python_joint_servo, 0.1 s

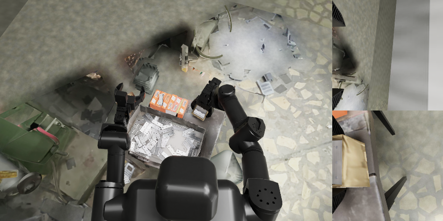R joints -61 -10 58 -28 -138 45 -71, 511 -133 12, -13 9 -99, -53 -85 -1, 75. L joints -2 9 1 -118 8 39 -6, 583 224 217, 96 -16 -25, -16 -99 1, 94. Camera 17 45 1310, 36 1 -93, 1 -100 -1
right.servo_j([-1.060, -0.177, 1.011, -0.485, -2.411, 0.789, -1.247])
right.gripper.move(0.075)
left.servo_j([-0.027, 0.163, 0.013, -2.062, 0.136, 0.686, -0.111])
left.gripper.move(0.094)

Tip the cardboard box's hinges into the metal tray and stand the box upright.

right.servo_j([-1.035, -0.211, 0.990, -0.573, -2.430, 0.759, -1.299])
right.gripper.move(0.034)
